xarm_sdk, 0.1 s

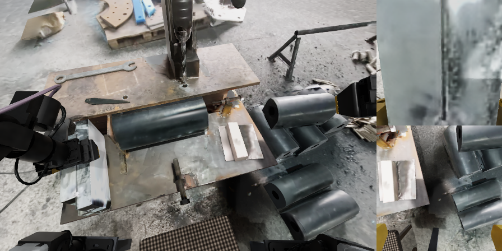R 270 -349 299, 46 2 -89, 2 -100 -1, 94. L 221 324 113, 20 8 -98, 37 -93 0, 74. Camera 56 1 551, 55 2 -84, 2 -100 -1
right.set_servo_cartesian([270.2, -349.0, 299.4, -179.1, -27.3, 0.9])
right.set_gripper_position(850)
left.set_servo_cartesian([221.3, 324.2, 113.0, -179.8, -12.7, 21.4])
left.set_gripper_position(666)

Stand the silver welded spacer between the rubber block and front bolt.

right.set_servo_cartesian([270.2, -349.0, 299.5, -179.1, -27.3, 0.9])
left.set_servo_cartesian([226.2, 335.2, 140.4, -183.1, -18.3, 39.4])
left.set_gripper_position(293)
